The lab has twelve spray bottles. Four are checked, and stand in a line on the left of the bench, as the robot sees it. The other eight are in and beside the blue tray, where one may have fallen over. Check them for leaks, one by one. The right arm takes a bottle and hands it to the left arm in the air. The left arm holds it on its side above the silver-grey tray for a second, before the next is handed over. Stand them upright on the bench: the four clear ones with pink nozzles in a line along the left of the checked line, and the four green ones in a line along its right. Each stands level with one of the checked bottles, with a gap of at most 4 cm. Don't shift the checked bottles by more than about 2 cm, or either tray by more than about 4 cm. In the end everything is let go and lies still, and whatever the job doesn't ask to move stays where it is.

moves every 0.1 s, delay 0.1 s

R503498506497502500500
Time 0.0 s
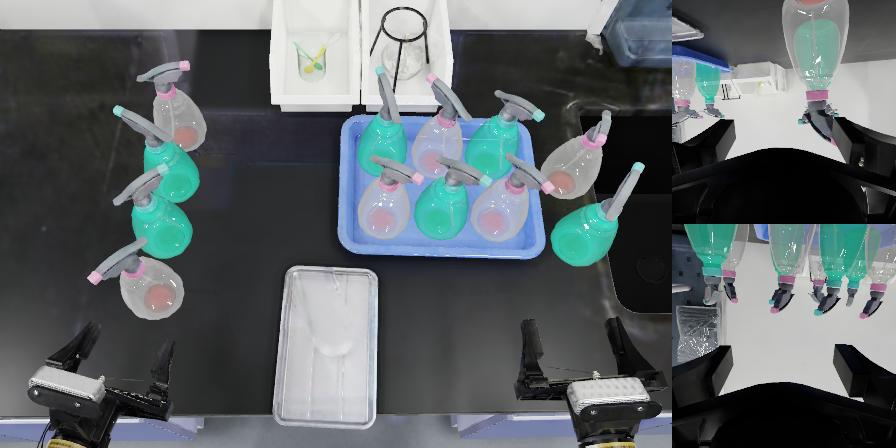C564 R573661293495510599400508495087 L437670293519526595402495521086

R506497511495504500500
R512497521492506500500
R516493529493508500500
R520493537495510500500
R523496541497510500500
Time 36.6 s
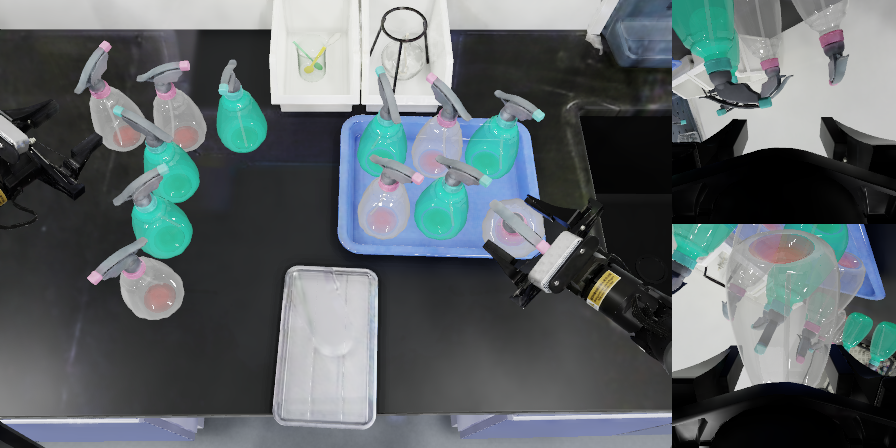C564 R558666328438529573444548433068 L412655363549520585421470553064

R445491466521481487490 L560476457514510514500
R448489472521482489490 L560485456514510514500
R449488475521483490490 L561490456515511514500
R451489478521483491490 L561498455515512514500
R453490479520484491490 L560502454515512514500
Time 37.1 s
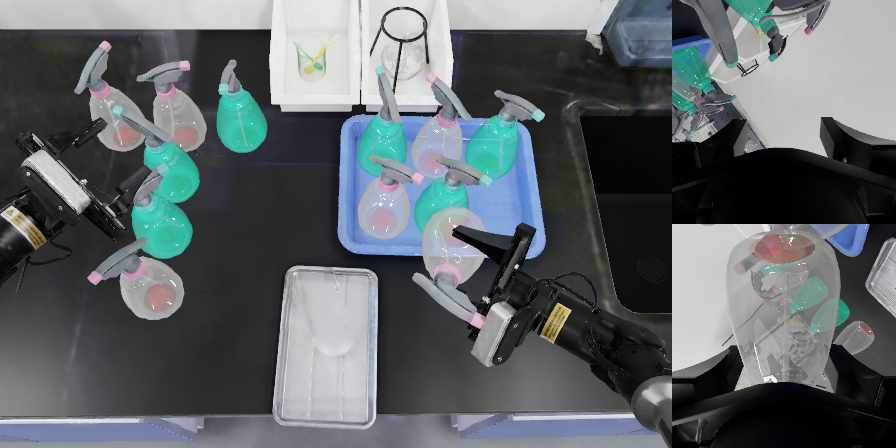C564 R534658313421521558480580444068 L437642343557512581440440552064

R453491480520484491490 L558507452515513513500
R453490482521485491490 L556510451516514513500
R453488483522485491490 L554513450516515513500
R452487484522485491490 L553514448517516513500
R457489486520487492490 L551515446517517512500
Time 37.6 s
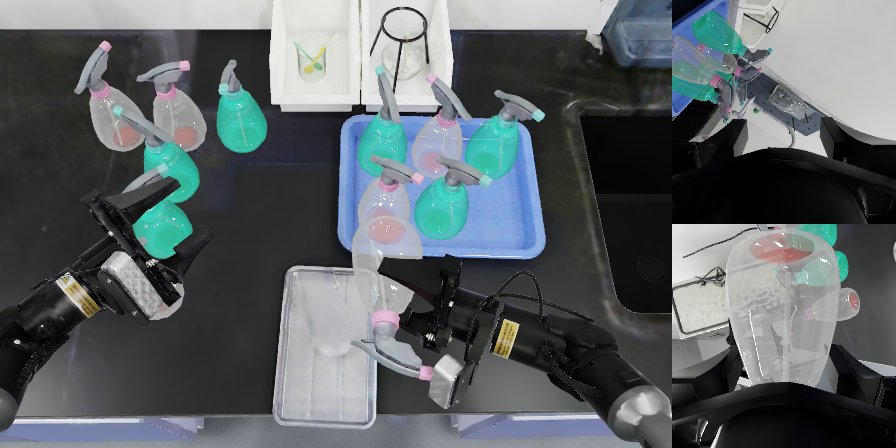C564 R512651301408515537506597475068 L461640320571504571466415539064

R461492489518489493490 L549517444518518512500
R468498493513492494490 L545518443518520512500
R473501498510495495490 L542520443518521512500
R484507505503499496490 L536520449515520510500
R492510510498502497490 L531519455513518509500
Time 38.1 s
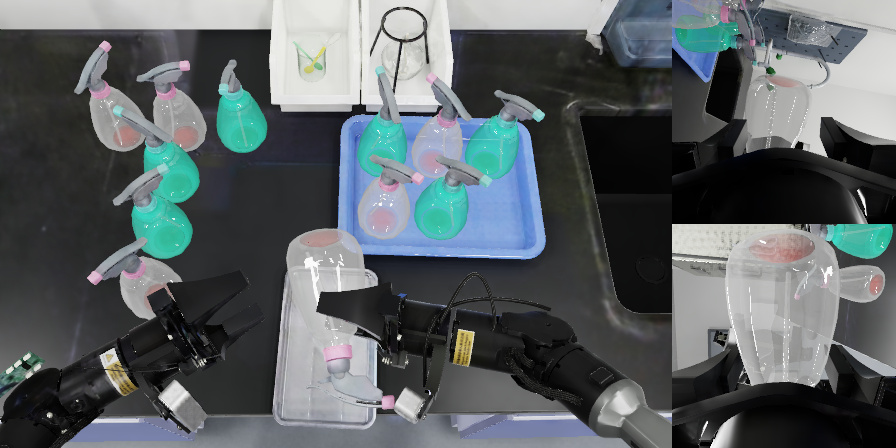C564 R498644291403514522515599506068 L480642293587498549491401511064

R497511513495504498490 L523517466508515507500
R498511513495505498490 L518517475505512506500
R498511513495505498490 L511517490499507504500
R499511513495505498490 L507517500495503503500
R499508511496504499490 L504515506492501502500
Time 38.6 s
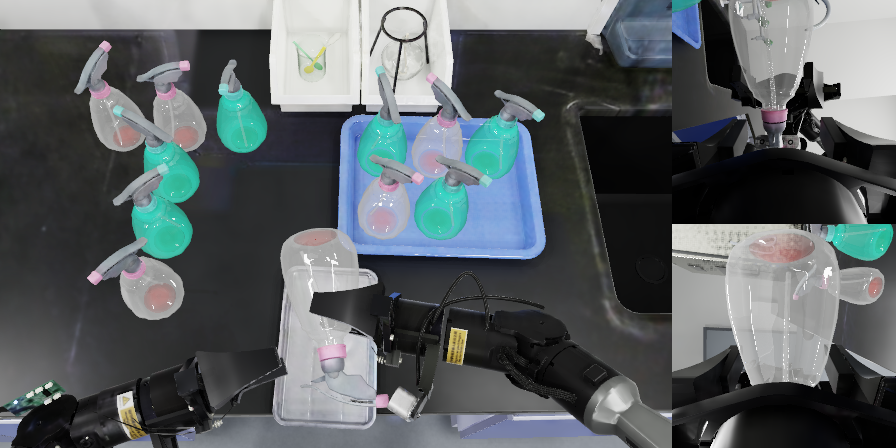C564 R497646293404516523517598505068 L487643277595495531498401489064

R500505507497502500490 L504515508491500502500
R500502503 L504515508490500502500
L503515508490500502500
L503515509491500502500
R500498499 L502512507492500502500
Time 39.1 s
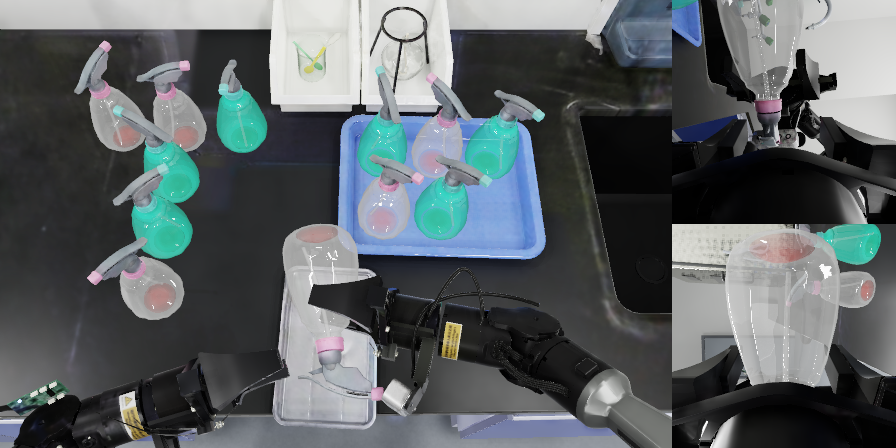C564 R496647295405517524518598502068 L488644278595497531499400493064

L501508505495500501500
L501504502
hold
hold
hold
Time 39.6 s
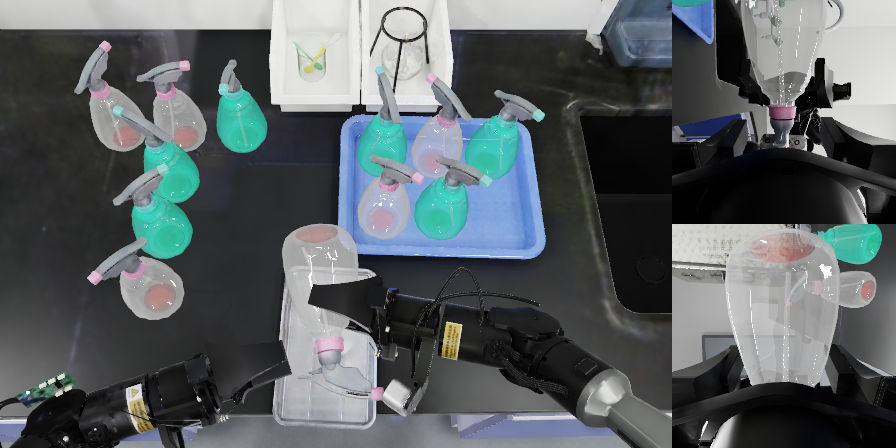C564 R496647294404517524518598503068 L488646279595499532500400498064

hold
L509499501
L517499504
L524498508
L526496511
